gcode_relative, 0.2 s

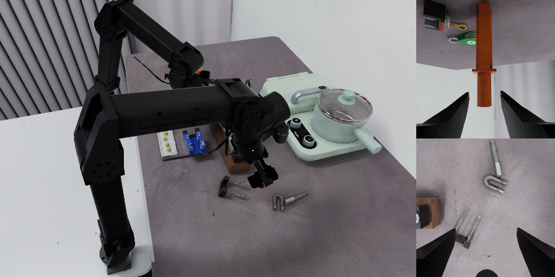R 358 -242 139, 26 -1 -97, -1 -100 1, 73. L 321 186 147, 44 75 -50, -86 51 0, 38. Camera 136 -619 687, 19 68 -71, 96 -27 -1

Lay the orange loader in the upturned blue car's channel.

T1 G91 G1 X0.0 Y0.0 Z0.0 A0.0 B0.0 C0.0 S71.6
T2 G91 G1 X3.4 Y4.4 Z-3.1 A0.2 B-0.2 C-0.2 S39.5
